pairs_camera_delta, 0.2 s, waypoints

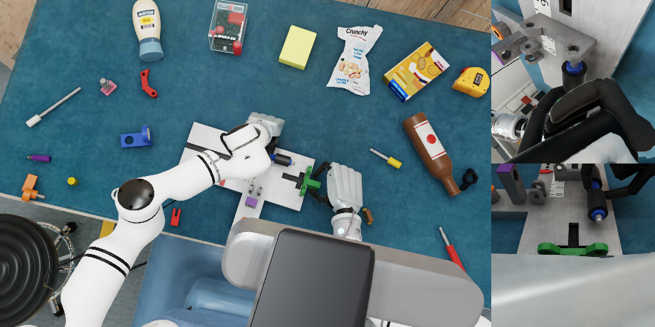R 165 49 1106, -73 -9 67, 29 -94 20, 24, tips -30 82 134, -35 120 133, -30 80 72, -46 83 67, -64 89 60. L 59 -16 1109, 35 76 55, 21 -64 74, 15, tips 33 85 131, 38 116 130, 32 81 71, 49 85 65, 65 90 57. Camera 1125, 0 -19 -98

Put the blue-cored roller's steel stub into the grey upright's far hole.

R: position x=+0 y=+0 z=+0 grip=+4 thumb thumb_x=+0 thumb_y=+0 thumb_z=+0 index index_x=+0 index_y=+0 index_z=+0 | L: position x=-5 y=-1 z=+0 rotation rx=+0.0 ry=+0.0 rz=-0.1 grip=-15 thumb thumb_x=+0 thumb_y=+0 thumb_z=+0 index index_x=+0 index_y=+0 index_z=+0
